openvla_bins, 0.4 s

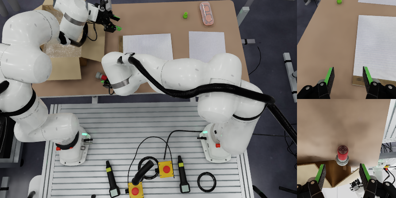R -225 -122 1106, -65 -3 76, -37 89 -28, 69. L -166 -416 1155, 73 6 68, 20 93 -30, 60. Camera 1069, 0 -31 -95

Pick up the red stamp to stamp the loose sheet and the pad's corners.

122 131 144 128 127 127 157 128 128 128 128 128 128 181
